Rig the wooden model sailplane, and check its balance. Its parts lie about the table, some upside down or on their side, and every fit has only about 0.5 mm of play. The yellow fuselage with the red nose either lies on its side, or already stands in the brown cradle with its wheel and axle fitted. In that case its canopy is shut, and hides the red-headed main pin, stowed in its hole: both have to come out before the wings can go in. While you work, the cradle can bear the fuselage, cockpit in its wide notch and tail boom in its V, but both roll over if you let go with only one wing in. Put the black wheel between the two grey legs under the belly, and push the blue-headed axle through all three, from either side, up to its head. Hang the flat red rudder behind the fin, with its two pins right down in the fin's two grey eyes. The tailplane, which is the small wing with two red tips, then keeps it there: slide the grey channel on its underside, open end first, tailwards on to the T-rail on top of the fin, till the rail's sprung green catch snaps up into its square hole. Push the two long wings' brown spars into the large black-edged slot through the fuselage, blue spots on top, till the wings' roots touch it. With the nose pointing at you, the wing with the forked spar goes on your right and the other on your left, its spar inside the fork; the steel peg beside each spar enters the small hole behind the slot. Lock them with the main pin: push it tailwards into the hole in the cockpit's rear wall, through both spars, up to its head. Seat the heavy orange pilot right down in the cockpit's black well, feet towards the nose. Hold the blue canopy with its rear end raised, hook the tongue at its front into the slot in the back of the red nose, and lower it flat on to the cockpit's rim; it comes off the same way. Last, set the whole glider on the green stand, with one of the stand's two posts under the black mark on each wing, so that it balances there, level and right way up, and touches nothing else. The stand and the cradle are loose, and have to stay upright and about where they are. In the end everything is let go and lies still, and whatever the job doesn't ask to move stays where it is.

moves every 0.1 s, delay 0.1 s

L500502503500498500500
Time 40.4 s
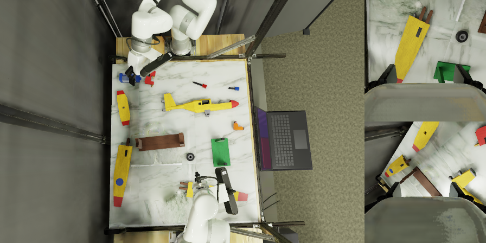C580 R458756341483585450559550563089 L527761221504600506475496597089

L499508513499494500500
L498518524498489500500
L496528533498483500500
L494538538497480500500
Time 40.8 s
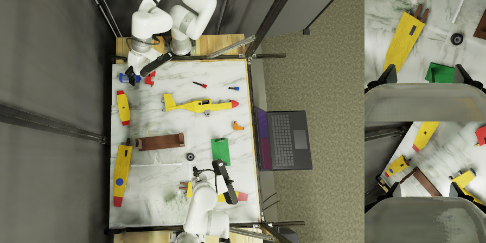C580 R458756341483585450559550563089 L527767231503600506459496591089

L491547540496478500500
L489556539496476500500
L488561535496476501500
L487563528496477501500
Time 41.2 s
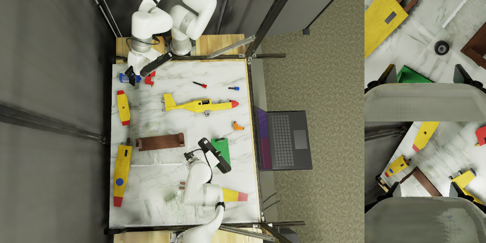C580 R458756341483585450559550563089 L523788249501600504429498571089

L487561522497480500500
L488554515497483500500
L490543508497487501500
L494526504498492501500
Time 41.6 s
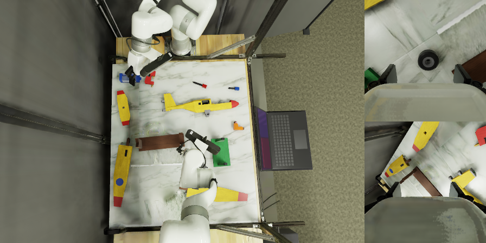C580 R458756341483585450559550563089 L518810256500600501413500550089

L497510501
L499502501
hold
hold
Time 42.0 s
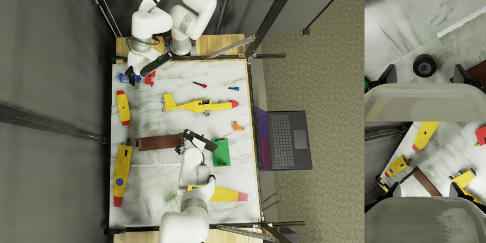C580 R458756341483585450559550563089 L517812256500600500412500547089

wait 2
L500500500500500500475
L500500500500500500475
L500500500500500500481
L500500500500500500495
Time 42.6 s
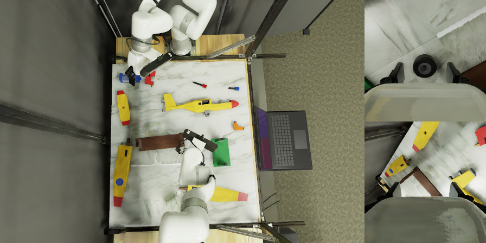C580 R458756341483585450559550563089 L517812256500600500412500547065

hold
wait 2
L500505501
L500511501
L500515499
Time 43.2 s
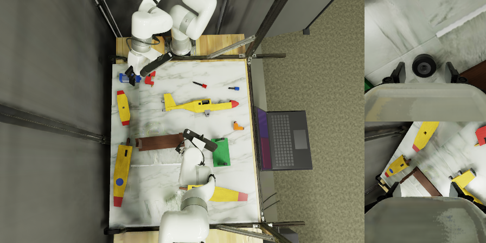C580 R458756341483585450559550563089 L517814257500600500412500547065

L501515498
L501513498
L500510498
L500505499
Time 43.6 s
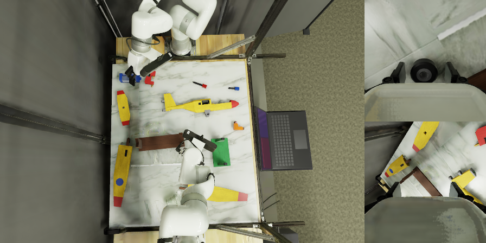C580 R458756341483585450559550563089 L517819257500600500412500547064

L500502499
L500500499500500500460
L500500499500500500460
L500500499500500500460
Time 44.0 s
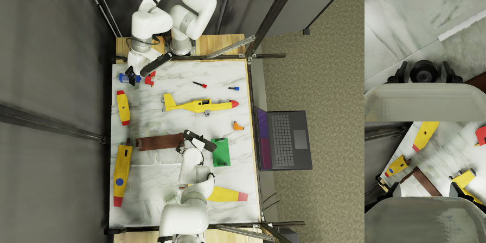C580 R458756341483585450559550563089 L517820257500600500412500547044

L500500500500500500460
L500500500500500500460
L500500500500500500460
L500493500
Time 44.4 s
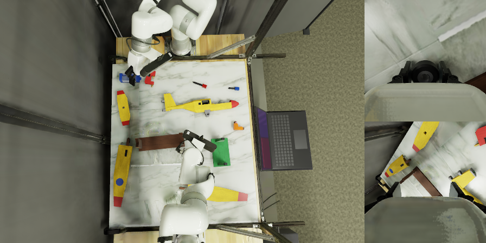C580 R458756341483585450559550563089 L517820256500600500412500547044

L500487500
L501481504
L501479505
L507475521501495500490
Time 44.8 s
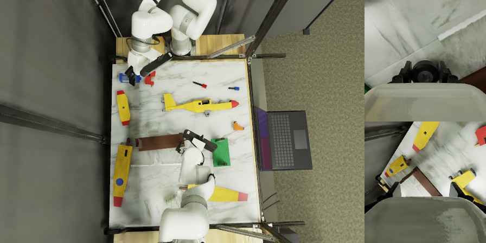C580 R458756341483585450559550563089 L517813257500600499412500547044

L512472535501490500490
L508482528502494500490
L502494511
hold
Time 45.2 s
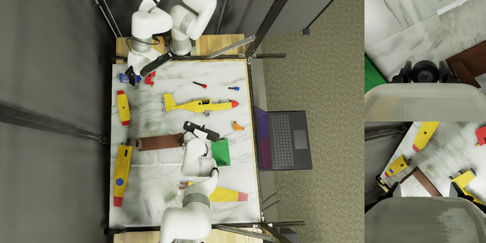C580 R458756341483585450559550563089 L520806265500600501408500539044

hold
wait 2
L502500504
L506498514500496500490
L512496528500491500490
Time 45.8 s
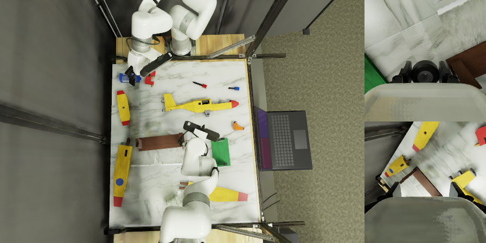C580 R458756341483585450559550563089 L521806267500600500407500536044

L517494541501488500490
L522494548501486500490
L526495551501485499490
L528497551501485499490
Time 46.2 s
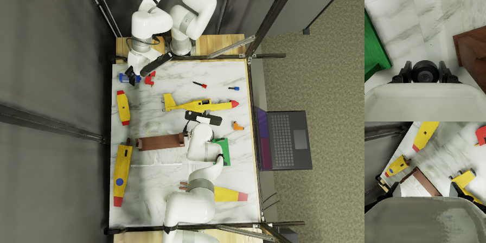C580 R458756341483585450559550563089 L530805284500600500401500515044

L529498547501485500490
L528499542501486500490
L525500534501488500490
L519501525501491500490
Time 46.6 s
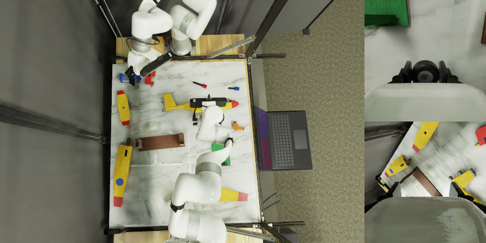C580 R458756341483585450559550563089 L541805300500600500400500492044

L512500515501495500490
L505499507
L501499502
hold
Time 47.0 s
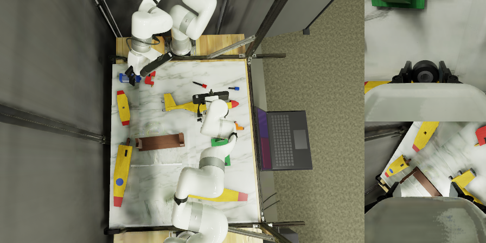C580 R458756341483585450559550563089 L544805304500600501401500488044

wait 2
L501506501
L501512501
L500515500
L500514500
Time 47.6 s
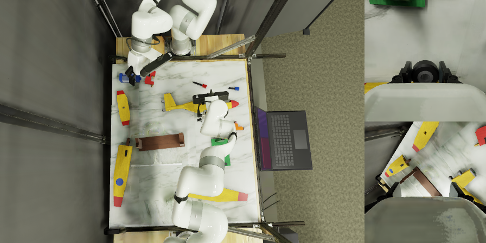C580 R458756341483585450559550563089 L544809305500600501401500488044

L500509499
L500508499
L501509500
L500510499
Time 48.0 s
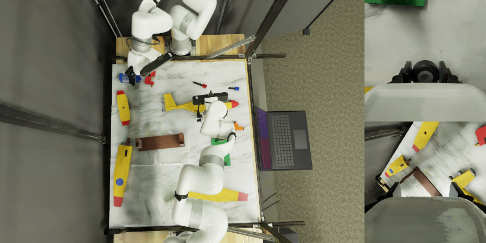C580 R458756341483585450559550563089 L544812305500600501401500488044

L500509499
L500508500
L500508500
L500506500
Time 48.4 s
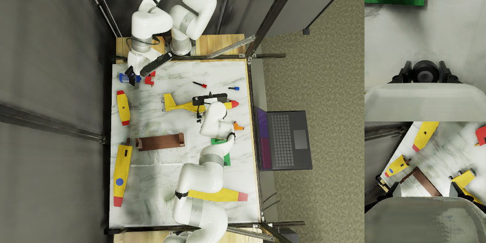C580 R458756341483585450559550563089 L544816305500600501401500488044

L500502503
L500500505
L500500504
L500500502
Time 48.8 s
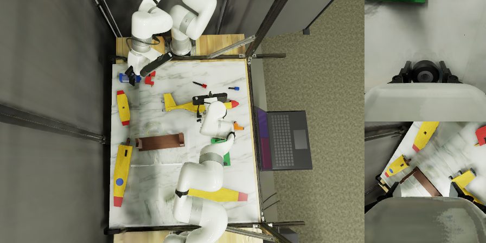C580 R458756341483585450559550563089 L544816306500600501401500488044

L500500501
L499500502
L499501502
hold
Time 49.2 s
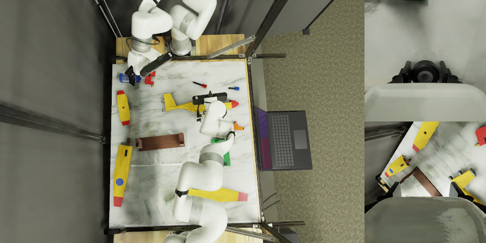C580 R458756341483585450559550563089 L544817306500600501401500488044

L500501501
L500500502
hold
L500500502
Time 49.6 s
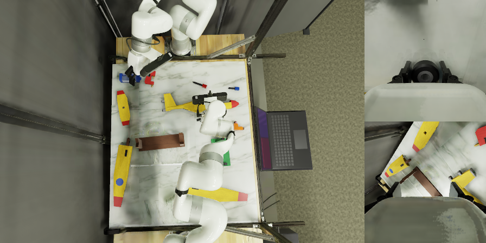C580 R458756341483585450559550563089 L544817307500600501401500488044

L499501502
L499501502
hold
L499500501
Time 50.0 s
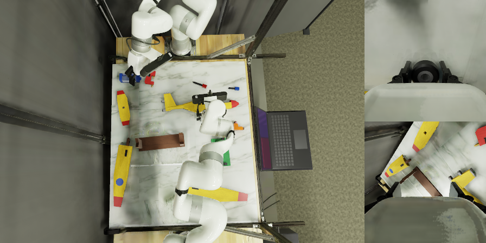C580 R458756341483585450559550563089 L544817307500600501401500488044

L499500502
L499500503
L500500503
L500499503
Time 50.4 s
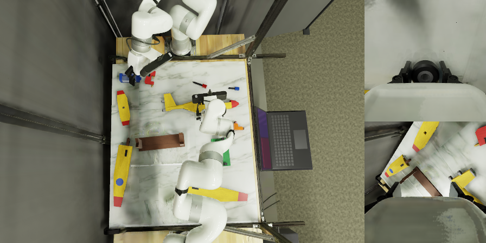C580 R458756341483585450559550563089 L543817308500600501401500488044

L500499503
L499500503
L499500503
L499500503
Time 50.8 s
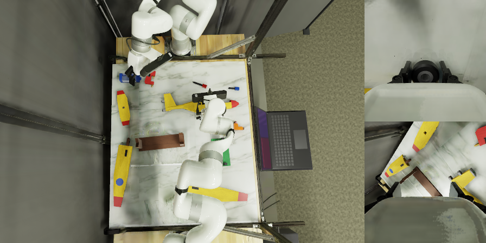C580 R458756341483585450559550563089 L543817309500600501401500488044

L500500503
L500500503
L500499502
hold
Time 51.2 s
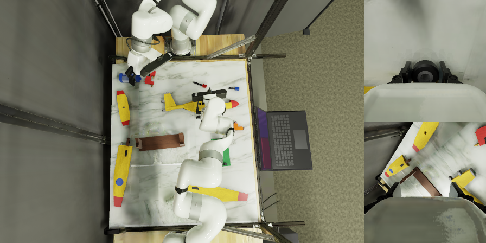C580 R458756341483585450559550563089 L543817310500600501401500488044

hold
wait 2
L499500502
L499500504
L500500503
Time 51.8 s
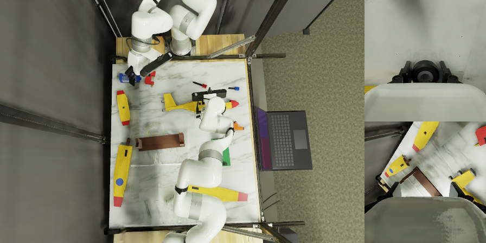C580 R458756341483585450559550563089 L543817311500600501401500488044

L500500503
L500500502
L500500503
L500500502
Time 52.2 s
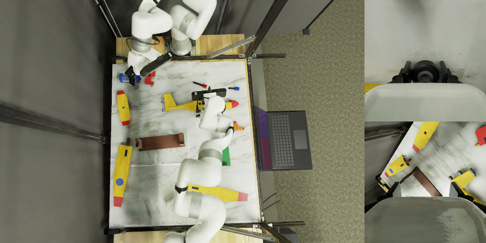C580 R458756341483585450559550563089 L543817312500600501401500488044

L499500503
L499500503
L500500503
L500500502
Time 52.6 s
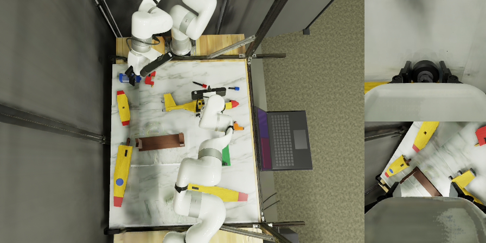C580 R458756341483585450559550563089 L543817313500600501401500488044

L500500502
L500500503
L500500503
L499500503
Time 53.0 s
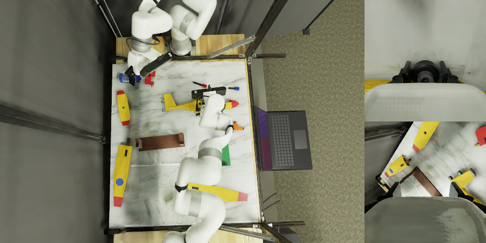C580 R458756341483585450559550563089 L543817314500600501401500488044

L500500501
hold
hold
hold
L500500500500500500514
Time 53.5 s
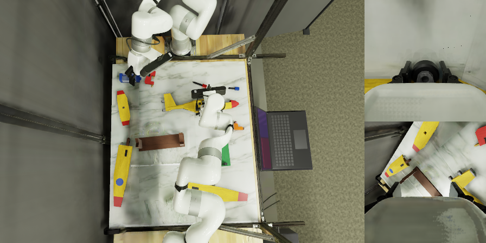C580 R458756341483585450559550563089 L543817314500600501401500488044

L500500500500500500513
L500499500500500500511
hold
hold
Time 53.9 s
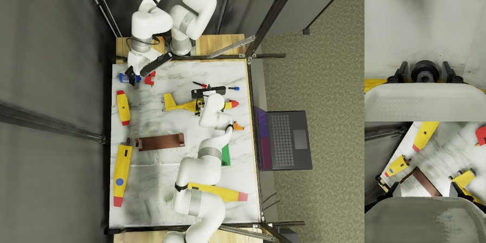C580 R458756341483585450559550563089 L543817314500600501401500488055

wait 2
L500495500
L500490500
L500482501
L500477501
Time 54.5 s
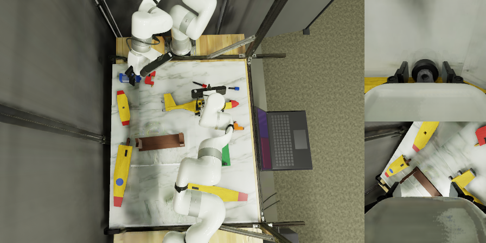C580 R458756341483585450559550563089 L542813313500600500401500488055

L500484502
L500494502
hold
hold
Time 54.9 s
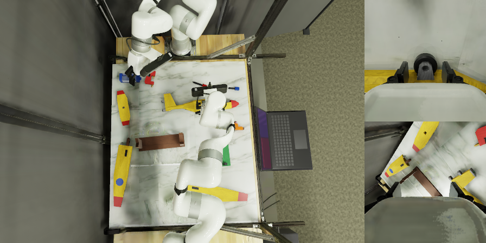C580 R458756341483585450559550563089 L543809314500600501401500488055

R502499498
R510494492501498498500
R520488483503494496500
R529481476504492495500
R539475471505491495500
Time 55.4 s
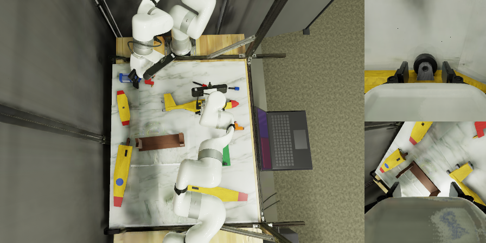C580 R467753336491588453558543569089 L543809314500600501401500488055

R548471469507489495500
R556468469509488495500
R562466470510488496500
R568465474510488497500
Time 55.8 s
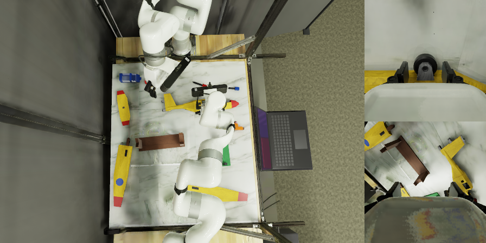C580 R490742325505594466549528583089 L543809314500600501401500488055

R573466479511489498500
R575466485512489501500
R575468492511489503500
R575469498510490504500
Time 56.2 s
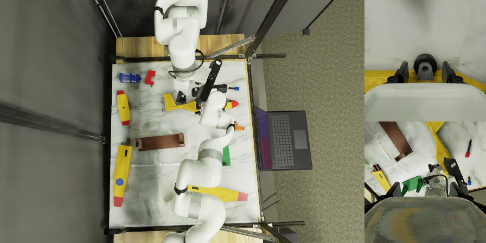C580 R521730320508599485536511593089 L543809314500600501401500488055

R572472504509492506500
R568475509507493507500
R562478514505493507500
R555481516504494506500
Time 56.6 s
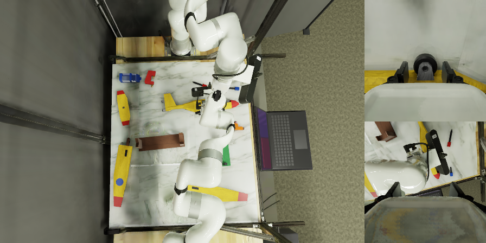C580 R549720325499600499526502597089 L543809314500600501401500488055

R547485517503495506500
R537488515502497505500
R527491512501498503500
R515495506500498502500
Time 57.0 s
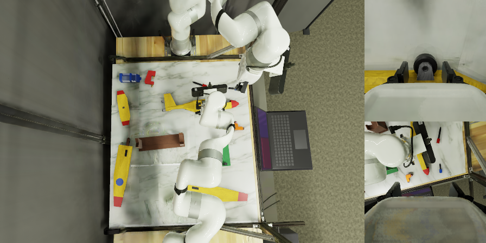C580 R564716332491600503522499598089 L543809314500600501401500488055

R506498502
hold
hold
hold
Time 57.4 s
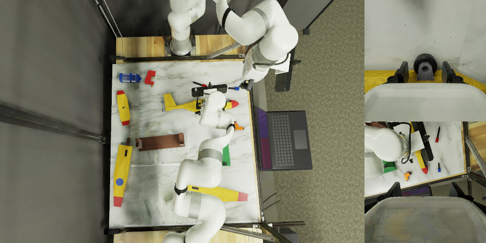C580 R566715333490599502521500598089 L543809314500600501401500488055

hold
R502505499
R510518495500500501500
R519537493501500503500
R526557493502499504500
R530574496502498505500
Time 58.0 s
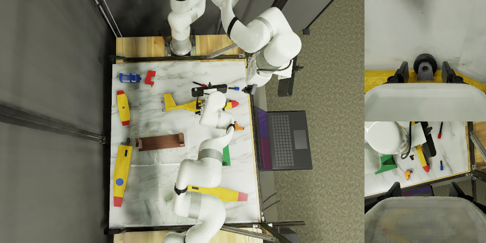C580 R574728329489599501521501598089 L543809314500600501401500488055

R530586503502497505500
R528595512502496506500
R523600520502496506500
R517601528503496506500
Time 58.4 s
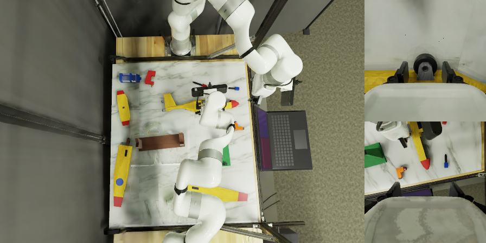C580 R588765331483599501516502599089 L543809314500600501401500488055

R508596535503496506500
R501588538502496505500
R495576538502496505500
R491562535502496504500
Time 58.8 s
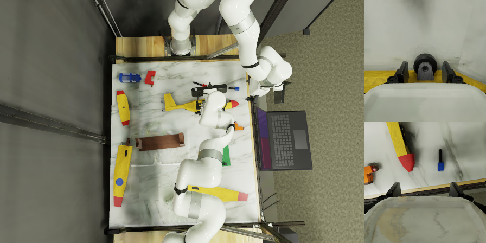C580 R591801345477597501511501599089 L543809314500600501401500488055

R491545528502497503500
R492526518501499502500
R496510507
R498502502
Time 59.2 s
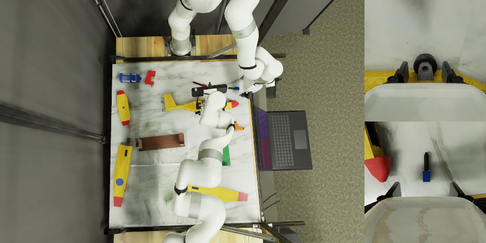C580 R588813353475597502508500600089 L543809314500600501401500488055

hold
hold
hold
R500500500500500500460
R500500500500500500460
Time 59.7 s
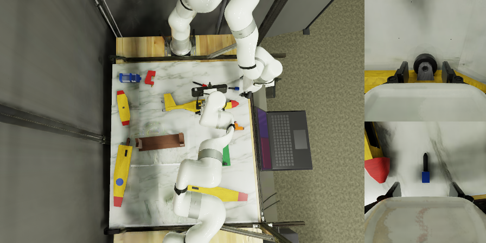C580 R588813353475597502508500600080 L543809314500600501401500488055

R500500500500500500460
R500500500500500500476
R500500500500500500487
R500500500500500500495
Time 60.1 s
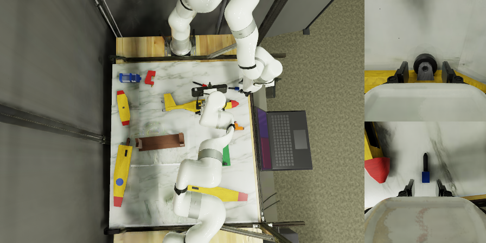C580 R588813353475597502508500600037 L543809314500600501401500488055

hold
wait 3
R498505500
R496509501
R496508502
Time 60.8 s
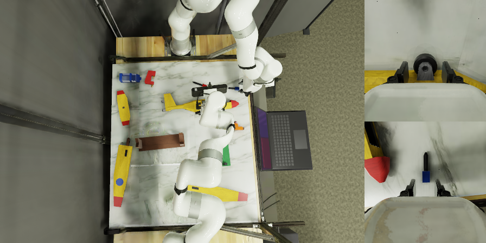C580 R588814353475597501508501600036 L543809314500600501401500488055

R497508501
R497509500
R496508501
R497507501
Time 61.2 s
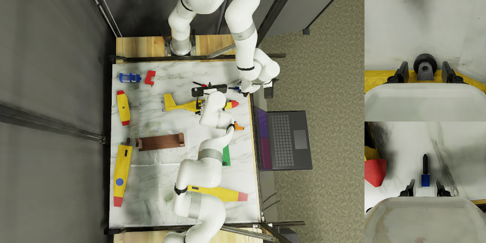C580 R587817353475597502508500600036 L543809314500600501401500488055

R498506500
R498504500
hold
R500501500500500501463
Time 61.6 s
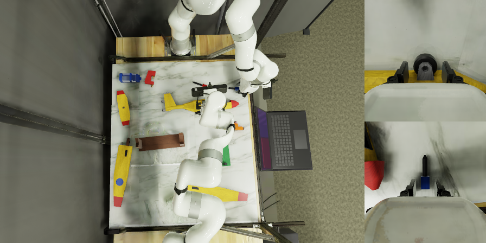C580 R586819353475597502508500600036 L543809314500600501401500488055

R500501500500500501463
R501500500500499500475
R500500500500499500485
R500500500500500500485
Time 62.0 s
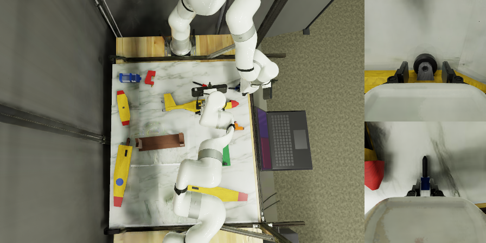C580 R586819353474597502508500600016 L543809314500600501401500488055

R500500500500500500485
R500494500
R500488500
R501483499
R501481499
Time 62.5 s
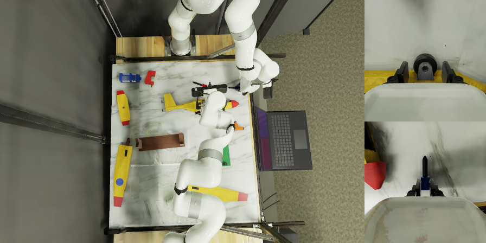C580 R586815353474596502508500600016 L543809314500600501401500488055

R502487499
R502495499
R500500500
hold
